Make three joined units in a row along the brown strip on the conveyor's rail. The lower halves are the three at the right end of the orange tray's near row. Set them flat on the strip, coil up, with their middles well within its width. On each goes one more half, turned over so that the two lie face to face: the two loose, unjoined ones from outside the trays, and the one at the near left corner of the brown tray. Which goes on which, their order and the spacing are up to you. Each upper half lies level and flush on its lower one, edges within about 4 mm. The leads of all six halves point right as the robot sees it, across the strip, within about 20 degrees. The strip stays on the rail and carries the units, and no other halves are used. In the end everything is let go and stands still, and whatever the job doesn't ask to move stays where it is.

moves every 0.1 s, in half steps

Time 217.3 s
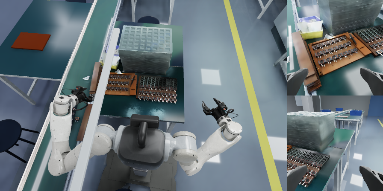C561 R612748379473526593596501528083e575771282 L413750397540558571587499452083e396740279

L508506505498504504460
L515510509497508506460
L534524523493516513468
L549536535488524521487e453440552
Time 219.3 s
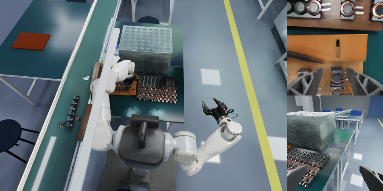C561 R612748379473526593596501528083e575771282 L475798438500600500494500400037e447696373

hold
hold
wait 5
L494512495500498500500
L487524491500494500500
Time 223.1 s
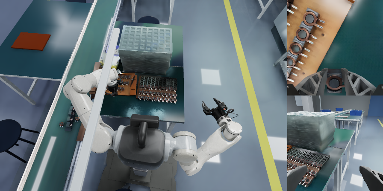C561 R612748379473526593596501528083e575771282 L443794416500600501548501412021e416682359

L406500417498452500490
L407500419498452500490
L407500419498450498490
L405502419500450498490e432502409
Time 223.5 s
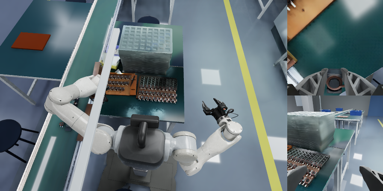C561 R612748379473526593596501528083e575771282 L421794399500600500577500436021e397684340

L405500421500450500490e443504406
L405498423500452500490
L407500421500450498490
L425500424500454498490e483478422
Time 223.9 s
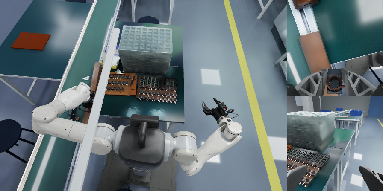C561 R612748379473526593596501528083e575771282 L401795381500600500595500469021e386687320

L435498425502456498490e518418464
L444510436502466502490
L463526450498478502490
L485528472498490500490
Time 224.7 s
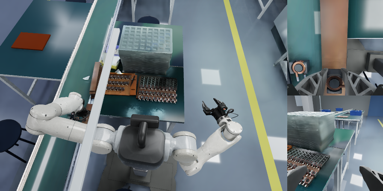C561 R612748379473526593596501528083e575771282 L392801369500600500600500490021e388679317

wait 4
L496512502
L494526501502498500490
L496528500
L496520500
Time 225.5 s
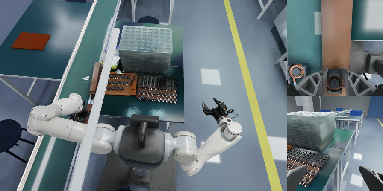C561 R612748379473526593596501528083e575771282 L391805369500600501600500491021e387682317

L498508502500502500514e501502508
L498502500500502500514e503494508
L498500500500500502510
hold
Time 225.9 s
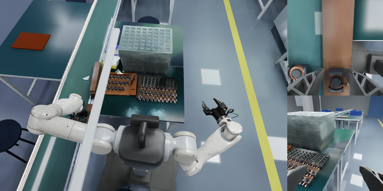C561 R612748379473526593596501528083e575771282 L390806370500600501600500491033e387682318

hold
hold
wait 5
L500486500
L500470500
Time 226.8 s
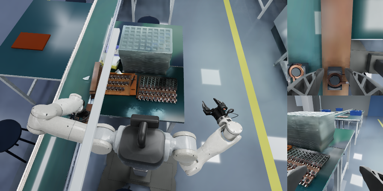C561 R612748379473526593596501528083e575771282 L391804369500600501600500491034e388680318

L503448508502504500500
L511438513500508500500
L535456534500520500500
L555478552502532500500e513494535
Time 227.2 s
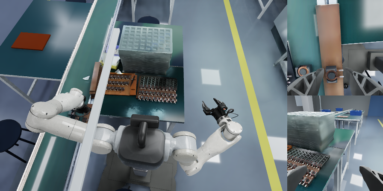C561 R612748379473526593596501528083e575771282 L396795374500600501598501480034e391674320

L580494568500544498500e516506562
L590498583500554500500
L596498588500556500500
L596498590500556500500e570486607
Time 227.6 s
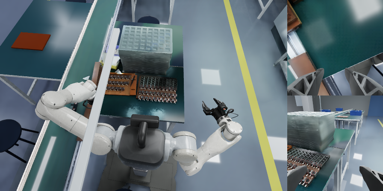C561 R612748379473526593596501528083e575771282 L415794391501600501583500444034e397676336

L598500592500558500500e588482609
L596500592500558502500
L596498592500558502500
L597498596502558500500
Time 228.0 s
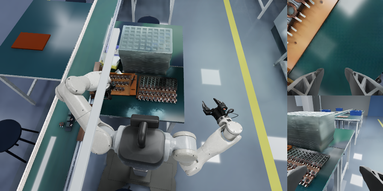C561 R612748379473526593596501528083e575771282 L436793410500600500550500414034e417675356

L597498596502556500500
L595496596502556500500
L592496591502554500500
L584496586502550502500
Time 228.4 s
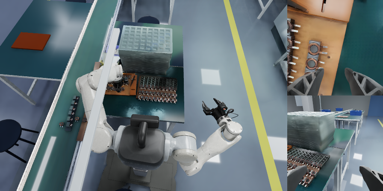C561 R612748379473526593596501528083e575771282 L456793428500600500511500401034e436681367

L564508568502538500500e561554530
L547520553502526500500e544556522
L522528526500512500500
L513528513
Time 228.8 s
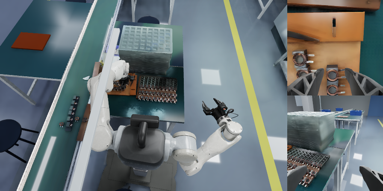C561 R612748379473526593596501528083e575771282 L465798437500600500495500400034e445690372

L501516506
L504504502
L504496504
L504496504
L504496504
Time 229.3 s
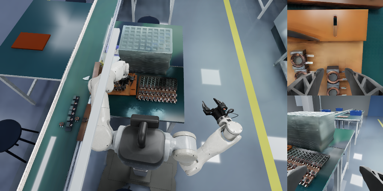C561 R612748379473526593596501528083e575771282 L465799437500600500495500400034e445692372

L504496502
hold
hold
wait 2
L496510500
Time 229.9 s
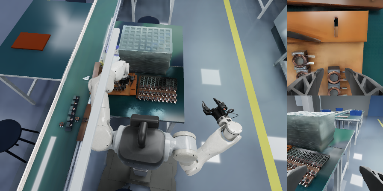C561 R612748379473526593596501528083e575771282 L465799437500600500495500400034e446693372

L494522501500498500500
L490532503500494500500
L489534505500494500500
L492524503
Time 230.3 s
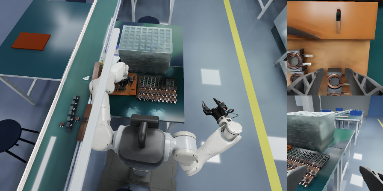C561 R612748379473526593596501528083e575771282 L463805438500600500497500400034e446697373

L496514502
L498506502
Le508498501
Le508496501
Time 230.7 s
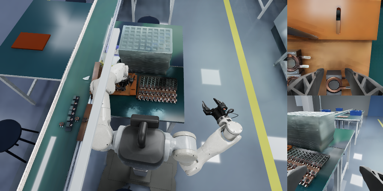C561 R612748379473526593596501528083e575771282 L463806438501600500497500400034e447698373

L496498502
L496498502
hold
hold
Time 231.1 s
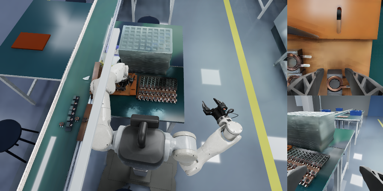C561 R612748379473526593596501528083e575771282 L463806438500600500497500400034e447697373

L498500500500498500476
L498500500500498500476
L498500500500500502487
L498500500500500502490
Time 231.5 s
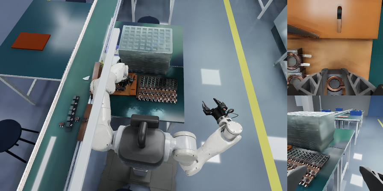C561 R612748379473526593596501528083e575771282 L463806438500600500498500400021e447697373

L500500500500500500490
L500500500500500500490
L500486500
L502474500
L496452498500498500490
L493438489500494500490
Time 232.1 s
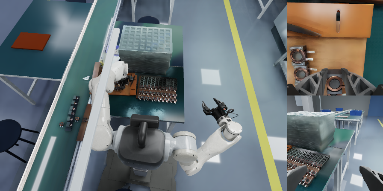C561 R612748379473526593596501528083e575771282 L462799437500600500499500400021e445692372

L472454473500484500490
L454478455500476500490
L428496431498466500490
L419500418498460498490
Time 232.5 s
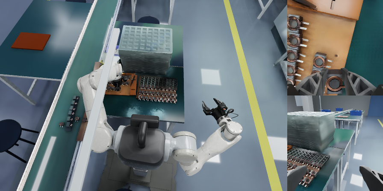C561 R612748379473526593596501528083e575771282 L450794428500600502521502402021e433681366

L410504409498456500490
L410502407498454500490
L410500409498454498490
L410502409498452498490
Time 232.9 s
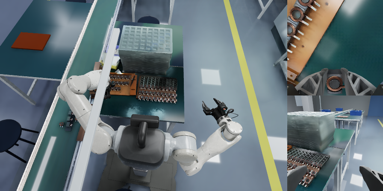C561 R612748379473526593596501528083e575771282 L429794409499600501554501416021e413676354

L410500411498452498490
L410500411498454498490e410508409
L410500413500454500490e419512402
L414500413500454498490
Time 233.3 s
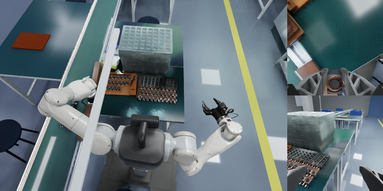C561 R612748379473526593596501528083e575771282 L408794391499600500580501440021e396676335

L420500408500452498490
L427500401500450498490
L446498394500454498490e504450436
L456498395502456500490e523434454
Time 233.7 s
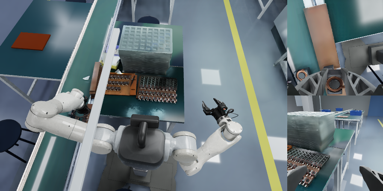C561 R612748379473526593596501528083e575771282 L394794369500600501596500473021e391672318

L465500408500464502490
L477504425500472500490
L486522458500484500490
L494542479500494500490
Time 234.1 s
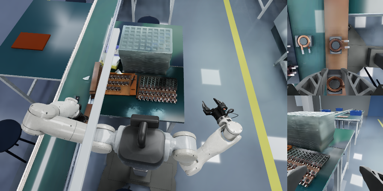C561 R612748379473526593596501528083e575771282 L390798357500600501599500490021e393667313

L499548492
L496544496
L498528502
L500514504
